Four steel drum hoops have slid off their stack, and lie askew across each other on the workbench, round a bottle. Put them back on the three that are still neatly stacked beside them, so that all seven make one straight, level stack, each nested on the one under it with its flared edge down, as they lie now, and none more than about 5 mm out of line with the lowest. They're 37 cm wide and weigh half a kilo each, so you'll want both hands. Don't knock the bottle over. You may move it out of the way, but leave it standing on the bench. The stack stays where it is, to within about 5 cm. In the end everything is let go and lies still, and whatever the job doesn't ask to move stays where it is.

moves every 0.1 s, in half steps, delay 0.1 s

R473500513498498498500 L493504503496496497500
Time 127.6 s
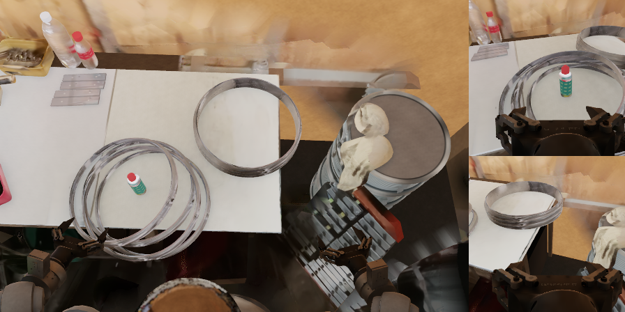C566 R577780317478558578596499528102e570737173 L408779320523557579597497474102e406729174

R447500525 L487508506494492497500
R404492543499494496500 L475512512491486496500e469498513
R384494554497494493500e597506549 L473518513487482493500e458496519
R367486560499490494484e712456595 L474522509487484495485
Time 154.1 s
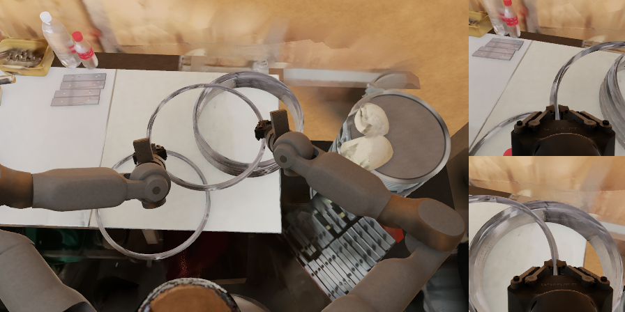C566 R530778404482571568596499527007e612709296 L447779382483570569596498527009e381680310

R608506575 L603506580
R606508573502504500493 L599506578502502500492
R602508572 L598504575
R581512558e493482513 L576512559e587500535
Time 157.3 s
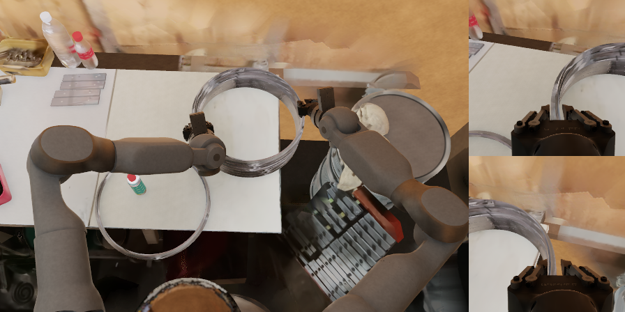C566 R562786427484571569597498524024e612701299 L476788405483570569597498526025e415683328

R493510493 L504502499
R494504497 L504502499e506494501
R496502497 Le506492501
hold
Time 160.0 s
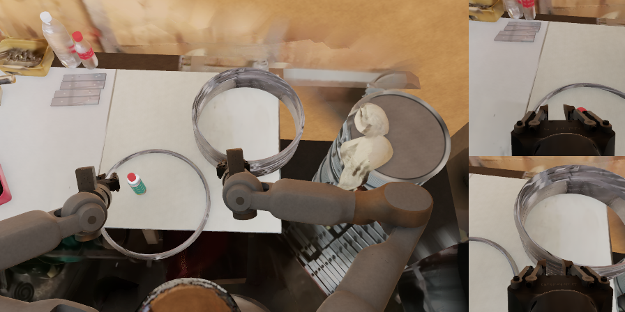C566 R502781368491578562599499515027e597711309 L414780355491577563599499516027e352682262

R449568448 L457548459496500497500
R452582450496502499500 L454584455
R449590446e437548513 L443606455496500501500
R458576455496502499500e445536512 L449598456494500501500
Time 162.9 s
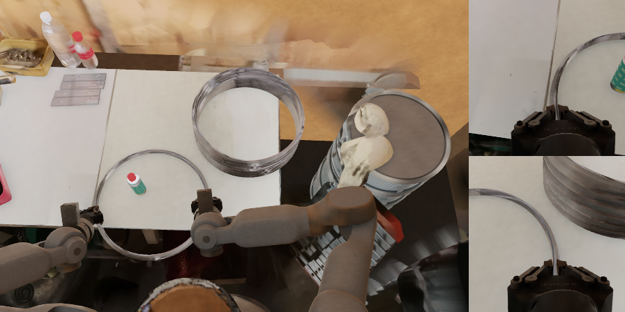C566 R485809351493581559599499513008e579728313 L399810340493580560599499513008e351688253

R524384525 L522386522
R527374531 L527376531506498499493
R527376531 L527378529
R531404532 L529406532
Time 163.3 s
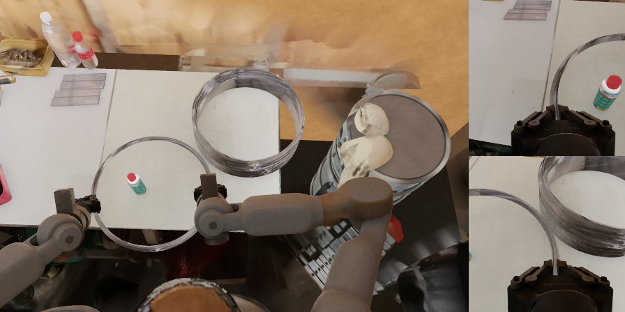C566 R489788354493581558599499514008e584717315 L403788343493580559599499514008e351697237

R532430536e531428506 L532432535
R554464549e548430493 L552466548
R574478571 L571482566
R587494577 L584494573
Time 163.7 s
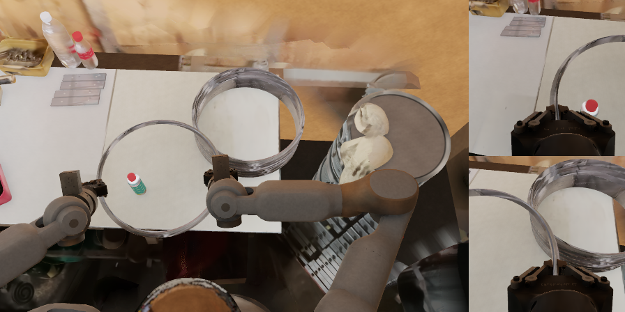C566 R497777363492580559599499514008e593706314 L412777352492579561599498515008e352689252

R592496582 L589500578
R596494585 L592498582
R598492588 L592496584
R597494589 L594498585
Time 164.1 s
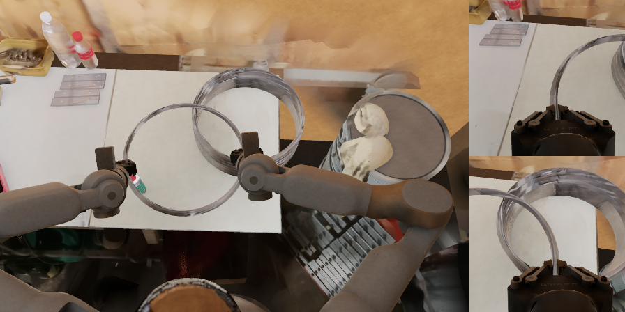C566 R515777379492581559599499514008e605701305 L430777368492579560599499515008e364670288

R597494589 L594498587
R598492588502500500492e528494473 L592498586
R598492588e521494477 L592496586500500498493
R598492588 L591496588
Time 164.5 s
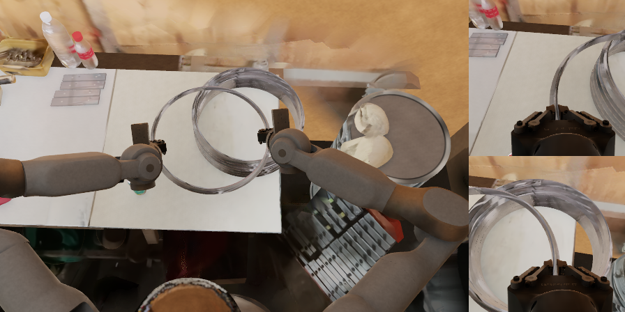C566 R534777396492580559599499515008e612698299 L449777384492580560599499514008e383667309

R597492589 L591494590e580530562
R596492587 L589494588e578538553
R592494582 L588498584
R571502566e489474516 L567506566
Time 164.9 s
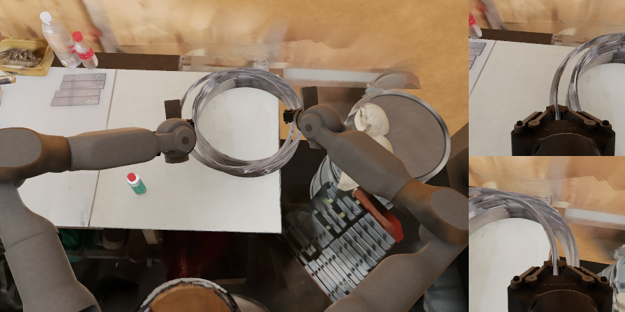C566 R553777413491580559599499515008e613696298 L468777400492580560599499514008e399672321

R552510548e486474518 L546512549
R526506525 L520510526e518528512
R510496510 L506502511e500520502
R501492506 L497500504
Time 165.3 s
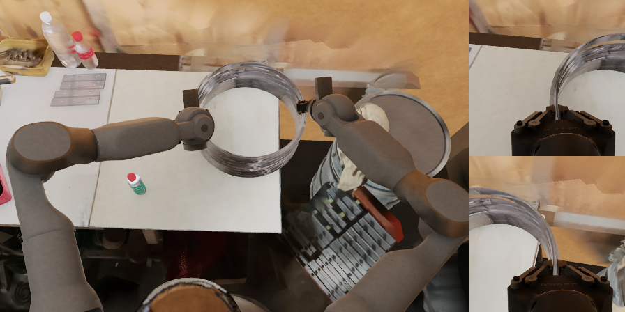C566 R562779420492580559599500514008e611694301 L476779408493580560599498514008e409677326

R499494504 L497500504
R501494504 L497500504
R501494504
R499494504
R500496502
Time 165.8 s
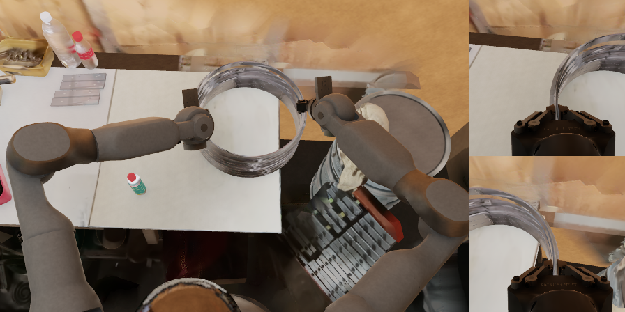C566 R562779420492580559599499514008e611693301 L476779408493579560599498514008e408677326

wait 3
R502504500 L498508500
R502508498498500498492 L500514500500500498493
R502512498 L500516498
R500510498e492476509 L498510498
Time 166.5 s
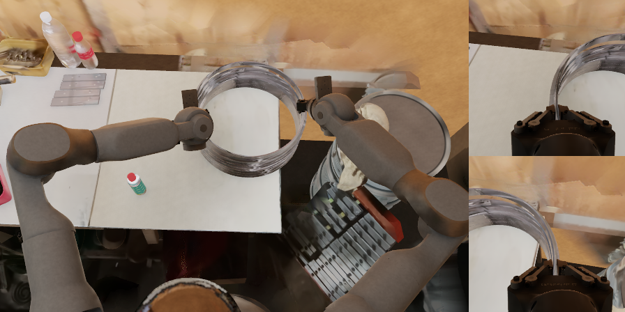C566 R562779421492580559599499515008e611693301 L476780409494579561599497514008e408678326

R502512498e492470509 L498508500
R504510499 L500510500
R502510498 L500508500
R502512498 L500508500e498512500
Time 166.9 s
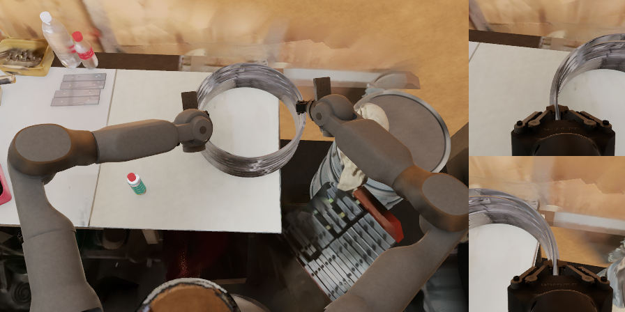C566 R562780421492580559599499515008e610689303 L476782408494579560599497514008e408679326

R502514498e493484507 L500508500e498514500
R502512498e492478509 L498508498
R504504501
R504502501500500498520 L502498502500500500521
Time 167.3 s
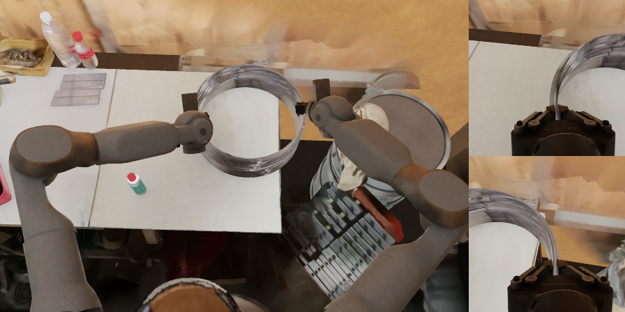C566 R562782421492580559599499515008e609687303 L476784408493579560599497514008e408681326

R504502499500500498520 L502498502500500500521
R502504498500500500516 L502500498500500498517
R499506496498500500505 L507500495498500498505
R499506496 L507500495
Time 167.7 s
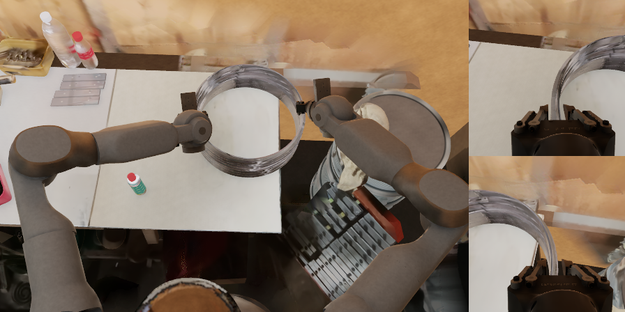C566 R562782421493580559599498514027e609687304 L475783409493579561599497515027e407681326

R496504497 L504500499
R496502497
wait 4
R500472498 L500472500
R500444498 L498444498
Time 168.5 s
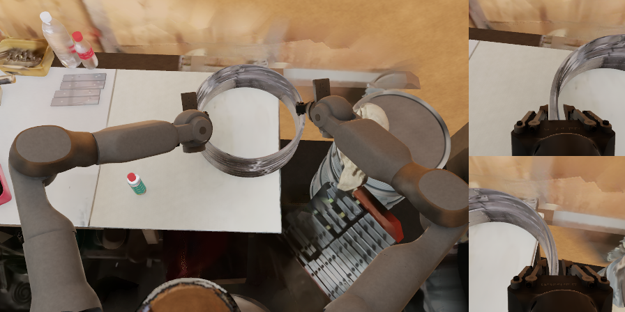C566 R562782420493581558599498514027e609686303 L476783408493580560599497515027e407680325

R510432488504500501511 L480436488502500500511
R518442471504500503511 L460452474502502500511
R533456443500500502527e543464445 L432464453500502500528
R540456430500500500522e550464430 L414466439498500502522e401492443
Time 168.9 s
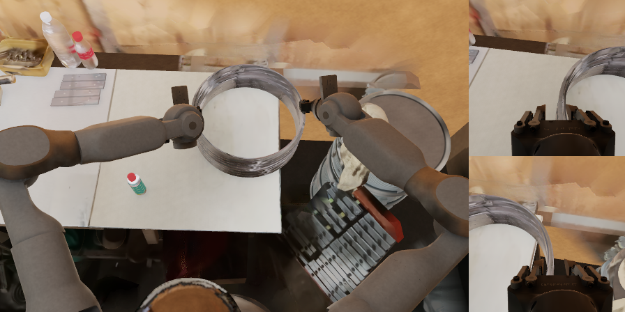C566 R565771415493581559599498514040e614682297 L469771405494579561599496515039e399675321

R537464436502500500526 L423474443498500502526e413500445
R526472446502500500515 L450478454500502498516
R514484470500500500508 L477488473500502500509
R501492492e503488493 L494498489
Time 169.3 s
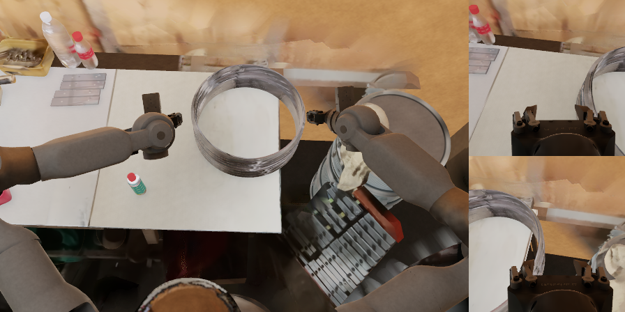C566 R572765403493581559599498514068e622678286 L455766396493579560599497516068e384673312

Re498490502 L503502496
R500496502
R500496502
R500496502
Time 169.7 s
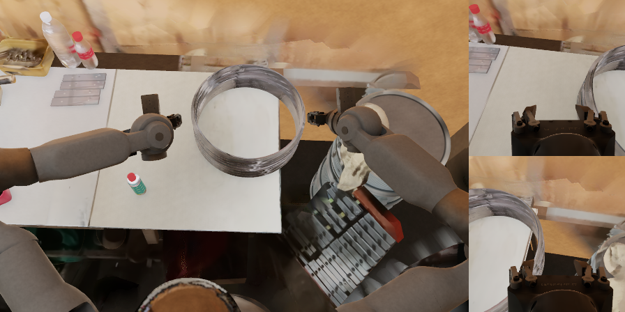C566 R572765403493581559599498514068e622677285 L455766395493580560599497515069e383673311

R500496502
hold
hold
hold
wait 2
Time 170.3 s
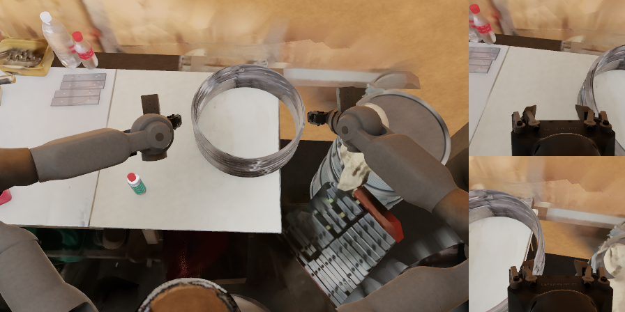C566 R572765403493581559599498514068e622677285 L455766395493580560599497515069e383673311

hold
hold
hold
hold
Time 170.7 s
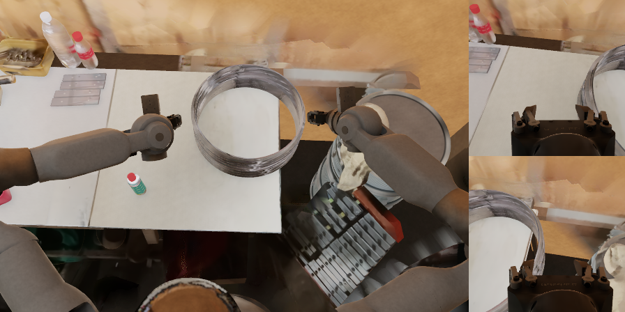C566 R572765403493581559599498514068e622677285 L455766395493580560599497515069e383673311

hold
hold
hold
hold
